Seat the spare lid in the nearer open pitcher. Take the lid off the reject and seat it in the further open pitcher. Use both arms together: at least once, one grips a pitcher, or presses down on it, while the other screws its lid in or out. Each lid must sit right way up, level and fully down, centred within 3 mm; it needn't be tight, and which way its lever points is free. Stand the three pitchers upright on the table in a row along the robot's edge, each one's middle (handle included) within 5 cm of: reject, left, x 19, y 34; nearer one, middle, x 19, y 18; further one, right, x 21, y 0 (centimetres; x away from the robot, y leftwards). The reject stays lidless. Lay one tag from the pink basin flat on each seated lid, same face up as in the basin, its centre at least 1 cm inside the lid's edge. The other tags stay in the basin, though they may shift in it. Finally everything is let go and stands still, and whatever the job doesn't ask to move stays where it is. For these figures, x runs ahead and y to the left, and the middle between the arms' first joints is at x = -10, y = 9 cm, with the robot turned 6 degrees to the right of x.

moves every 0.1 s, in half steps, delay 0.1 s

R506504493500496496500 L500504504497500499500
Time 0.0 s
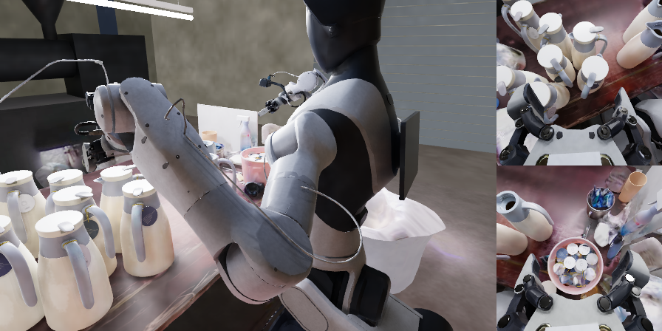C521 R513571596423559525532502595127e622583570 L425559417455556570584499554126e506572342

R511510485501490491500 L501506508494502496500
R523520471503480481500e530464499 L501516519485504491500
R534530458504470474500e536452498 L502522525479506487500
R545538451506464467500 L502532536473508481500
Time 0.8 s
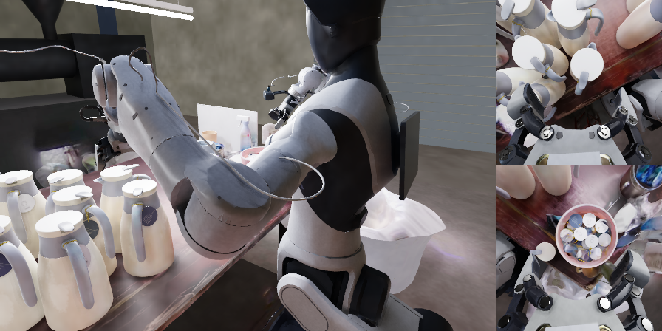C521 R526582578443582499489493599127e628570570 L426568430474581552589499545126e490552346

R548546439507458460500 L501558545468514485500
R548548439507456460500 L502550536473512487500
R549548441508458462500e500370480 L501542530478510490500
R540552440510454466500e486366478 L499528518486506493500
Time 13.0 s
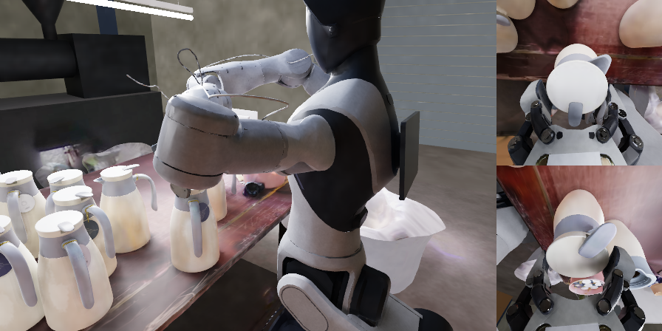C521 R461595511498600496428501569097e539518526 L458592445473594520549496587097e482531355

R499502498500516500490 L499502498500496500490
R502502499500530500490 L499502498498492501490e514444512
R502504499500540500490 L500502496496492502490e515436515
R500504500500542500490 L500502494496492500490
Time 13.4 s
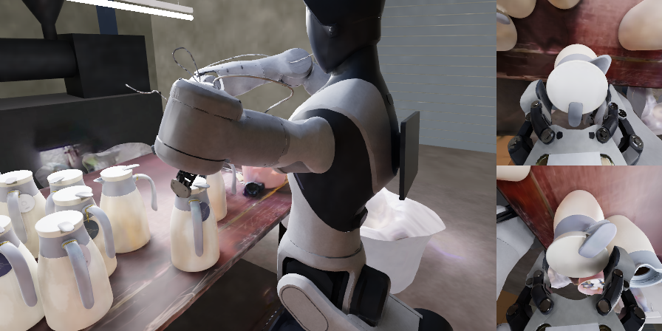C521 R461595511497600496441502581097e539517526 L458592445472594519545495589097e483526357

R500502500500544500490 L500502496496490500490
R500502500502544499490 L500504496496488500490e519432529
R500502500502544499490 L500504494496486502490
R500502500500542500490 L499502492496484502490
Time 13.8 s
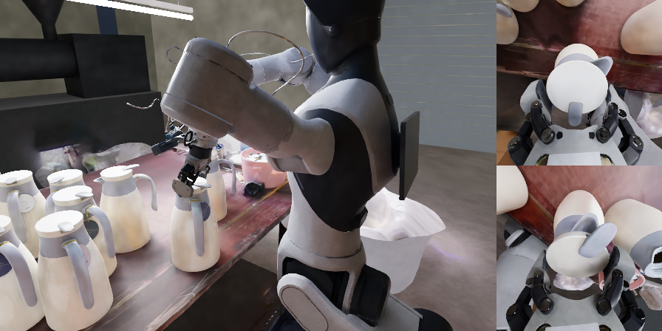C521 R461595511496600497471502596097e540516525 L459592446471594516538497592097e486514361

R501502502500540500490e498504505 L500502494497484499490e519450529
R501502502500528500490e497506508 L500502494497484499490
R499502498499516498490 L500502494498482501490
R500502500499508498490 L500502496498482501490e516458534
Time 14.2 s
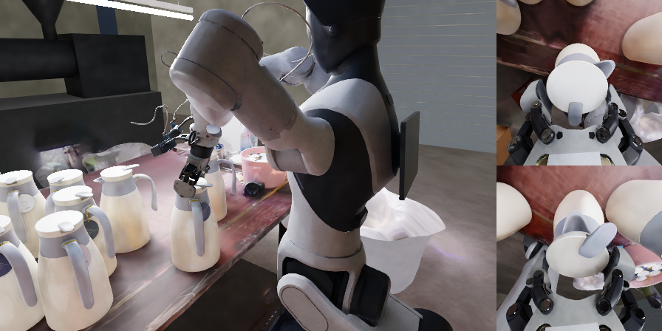C521 R461595511495600498496502600097e540516525 L459593445469594512527497596097e489505366

L500502494497482499490e517458536
L500502494497480499490
L498502496498478501490
L501504497498480501490e517464541
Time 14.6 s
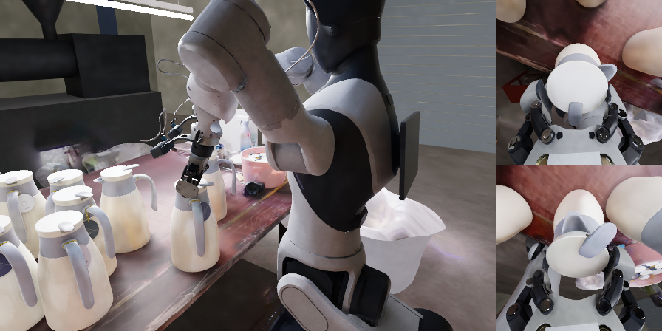C521 R461595511496600498498502600097e539517525 L458593445468594507513497599097e492499372

L501502497497480499490e526456548
L500502496497478499490
L500502494498478501490
L500502496498478501490e536458556
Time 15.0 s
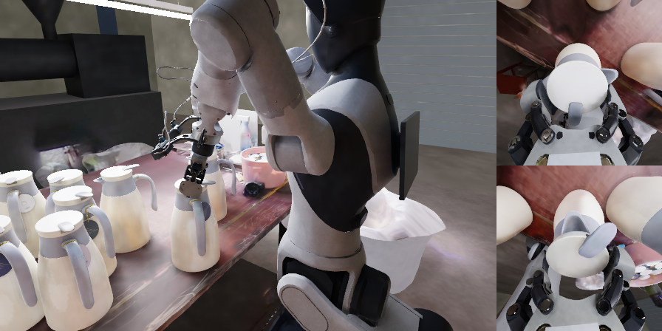C521 R461595511496600498498502600097e539517525 L459593445467594502497497600097e496492381

L500502496498476501490e547452571
Re500506511 L500502494498472501490
Re498506512 L500502494497472499490
L498502496497476499490e539474562
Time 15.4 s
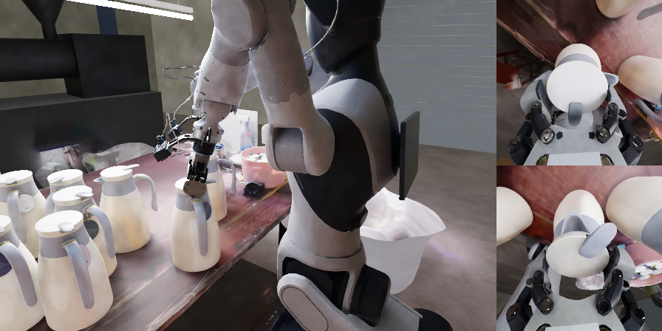C521 R461595511496600498498502600097e539517525 L459593444467594496478497598097e503485392

L498502496498480501490e543476562
L498502494498488501490
L498502494
L500502496
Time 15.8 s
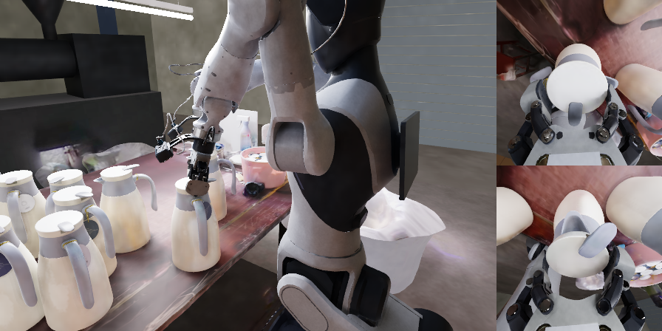C521 R461595511496600498498502600097e539517526 L459593444468594492468498595097e508481401

L500502496
L500502496
L500502496
L500502496
L500502496
L500502496
L500502496
L500502496
L500502496
L500502496
L500502496500492500490
L500502496500482500490
L500496496498484501490
L498488496498490501490e532492530
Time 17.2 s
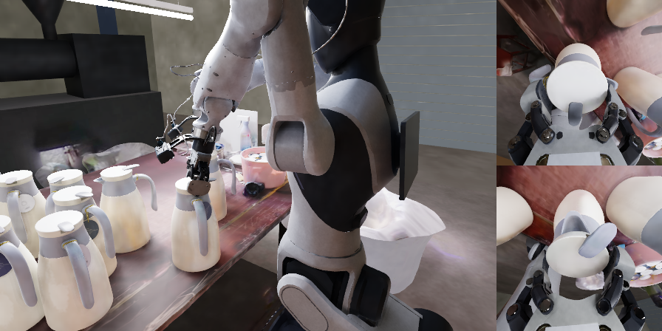C521 R461595511496600498498502600097e539517526 L459593444469595490461497592097e510481403

L498474496e541490515
L495460498
R499488498 L492438501501502502490
R499476498 L492426501
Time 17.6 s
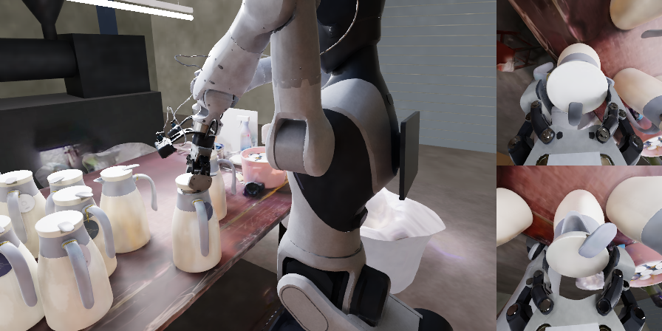C521 R461595511496600498499502600097e539517526 L460587443471595487458499591097e516480404

R502462495 L484442509503518503490e530500468
R502450490 L480464508502534504490e515502468
R521458461 L477482501501542502490
R539472438 L476490504504548500490
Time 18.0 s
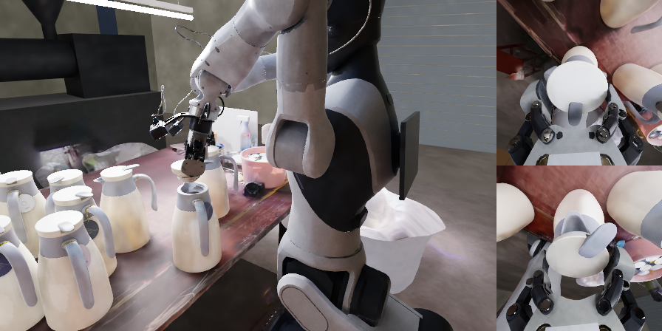C521 R463590509497600498499502600097e541515525 L457578443468594492475500597097e518480396

R557484418 L479496507504552498490e489512457
R562490414 L480498504502552499490e503506477
R563490411 L478498494500550500490
R566492410 L478498498502552499490
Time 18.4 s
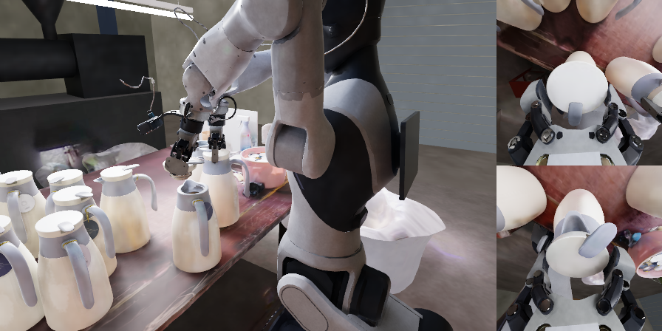C521 R475589493497600498499502600097e546508522 L452577444468594506515499599097e514483386

R553496424e516484498 L477496501502550499490
R540504440e505496502 L475494502502548499490
R519518466 L478494500503536501490
R506528484 L482494499503524501490
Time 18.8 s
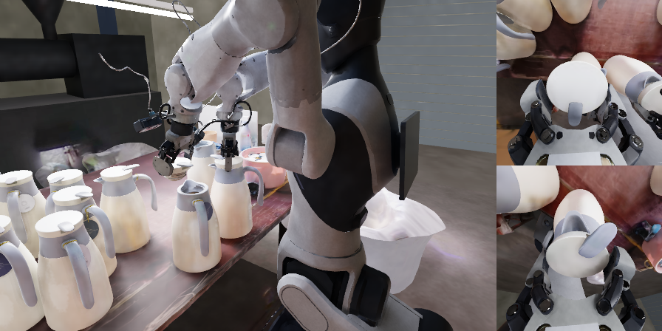C521 R485591479497600498499502600097e549505521 L448577445473595517550498587097e511486380

R498524496 L491494499501512502490
R499516498 L494494500
R497506499 L496496502
R498504501e495506509 L496496502
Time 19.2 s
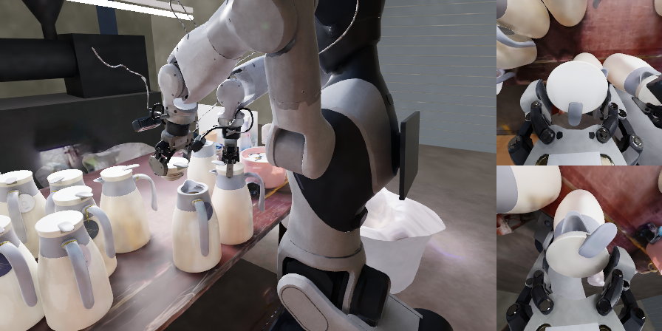C521 R486595478496600498499502600097e548507522 L447577444475595520557498582097e510487379

R498504501e495506509 L496496502
R499504498 L496496502
R499504498 L496496502
L496496502
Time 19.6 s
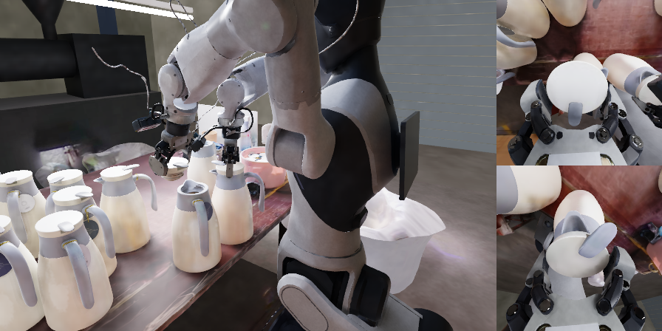C521 R486595478496600498499502600097e548507523 L447577445474595520557498582097e510487379

hold
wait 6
R498504501501498502524
R498504501501498502524
R500502500503498501520
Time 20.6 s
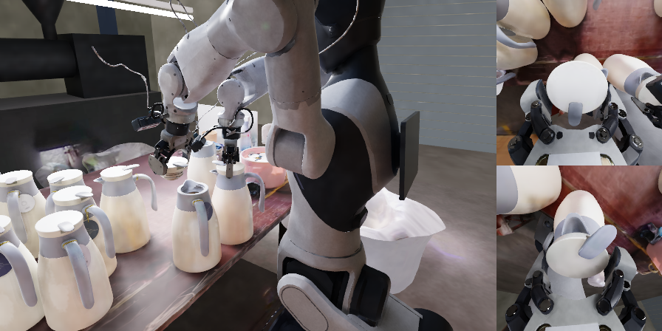C521 R486595478496600498499502600107e547507523 L446577445474595520557498582097e510487379

R497498499501500502505
hold
hold
hold
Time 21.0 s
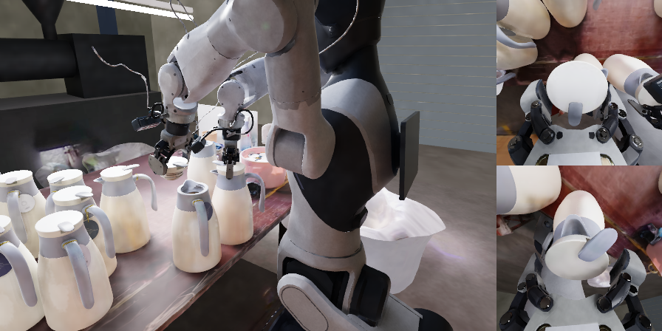C521 R485596478496600498498502600119e547507523 L446577445474595520557498582097e510487379

R500482500
R500466500
R497442503
R494426507500498504500
R488440529498496512500
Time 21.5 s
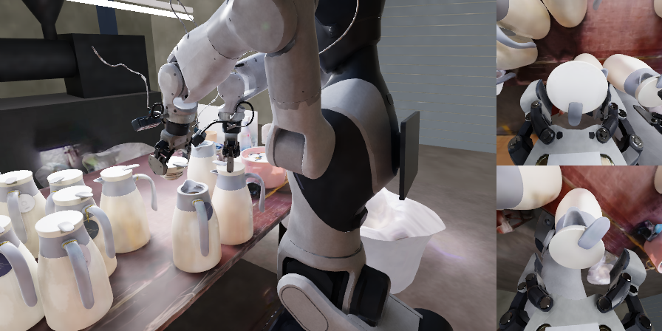C521 R486588479496600498498502600119e550505523 L446577445474595520557498582097e510487379

R486464549496492517500
R484484580493490525500
R482494603491488532500
R483500615490488532500
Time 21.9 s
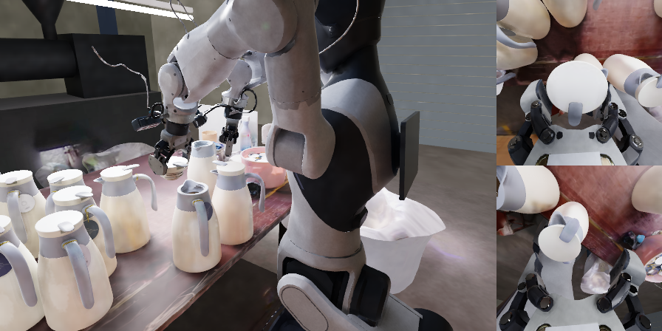C521 R482582491481598493491505599119e559503534 L446577445474595520557498582097e510487379

R486502616490486532500
R484502617490486532500
R484504617488486533500
R484512617488488533500e571564587
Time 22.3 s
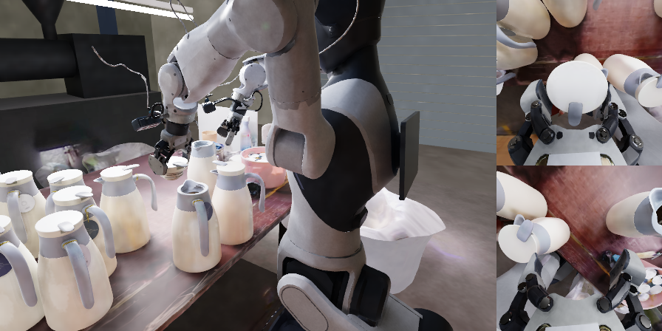C521 R477581515458589483477508597119e574509554 L446577445474595520557498582097e510487379

R484518617487488531500
R484526613487488531500
R481532616487488531500
R483542615487488531500
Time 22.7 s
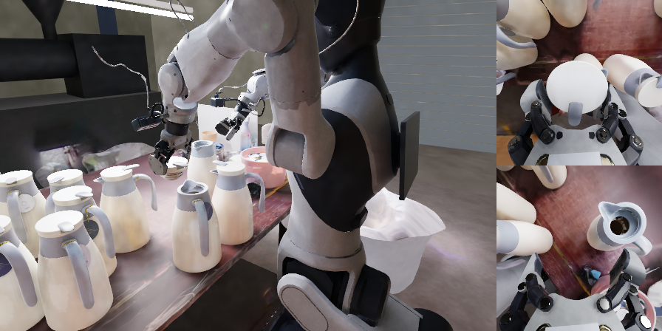C521 R472584538440574470464508593119e587523569 L446577445474595520557498582097e510487379

R482548618487490531500
R483554615488490529500
R482554618488490529500
R482552609490492528500
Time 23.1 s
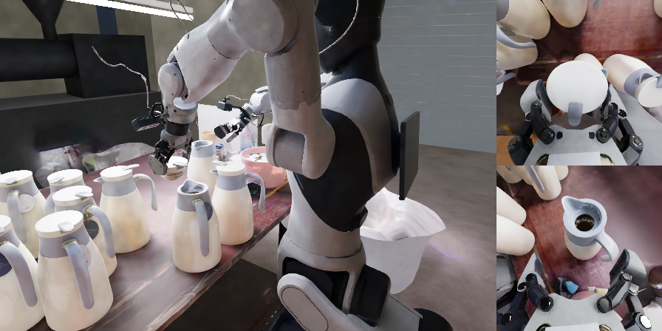C521 R468592560428554457452505587119e590537576 L446577445474595520557498582097e510487379

R484548602491492525500
R488534570494494516500
R491524547497500508500
R494508518498498505500
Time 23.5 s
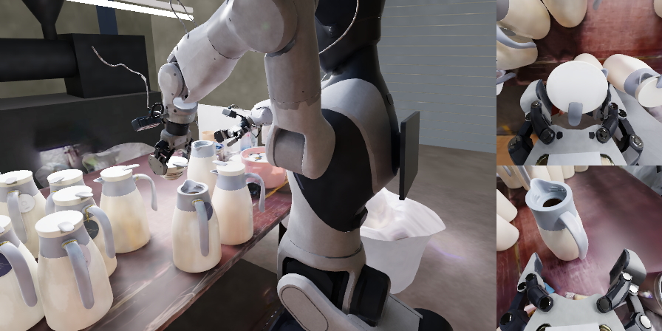C521 R466600577423540450447503585119e584548578 L446577445474595520557498582097e510487379

R497502508e488496498
Re493490499
hold
hold
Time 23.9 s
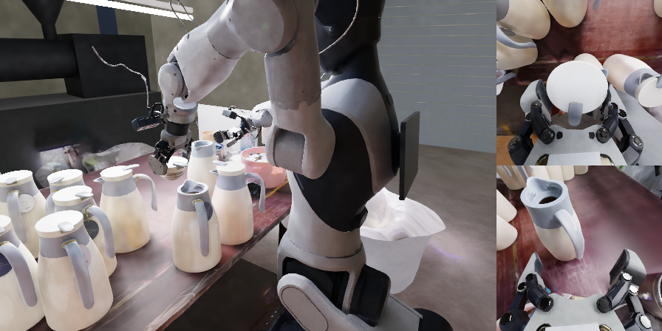C521 R465601579423538449446503584119e582549578 L446577445474595520557498582097e510487379

R499496498
hold
hold
hold
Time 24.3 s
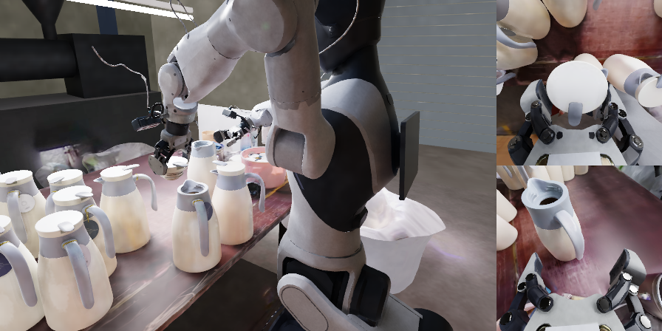C521 R465601579423538449446502584119e582549578 L446577445474595520557498582097e510487379

hold
R491504495499500503460 L502502516
R483510490498498505460 L503502533
R470520480495496509460 L505504574
R461524475491496510462 L508506607
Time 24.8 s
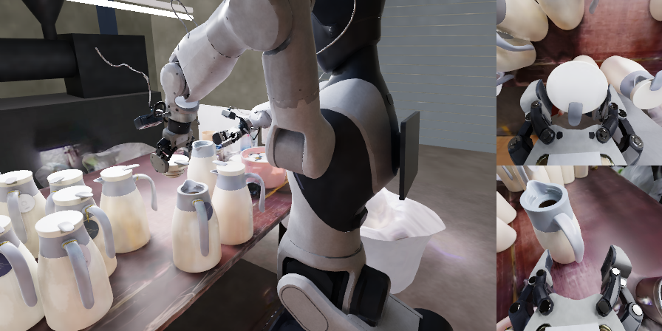C521 R462601577422535448445502584082e579550577 L447576450474594520556498583097e507486383

R468524476492496508474e449506487 L509508632
R476518484496498506489e455496486 L511510642e443502608
R490516498 L511510647e446512611
R498506501 L512510649
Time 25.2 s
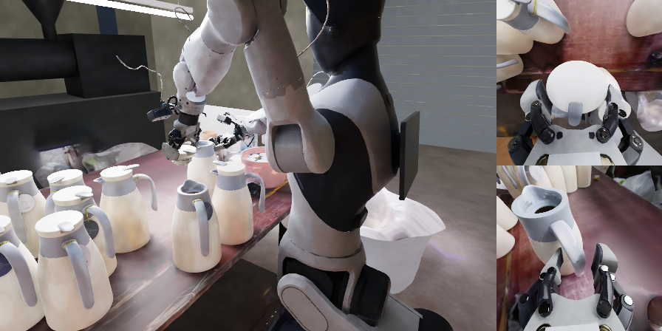C521 R456605573421528445443502582051e571552575 L448577476473594520556499583097e499485403

L510508650
Re486486493 L511508647
Re484482492 L511508647
R503504501 L509508648e484558617
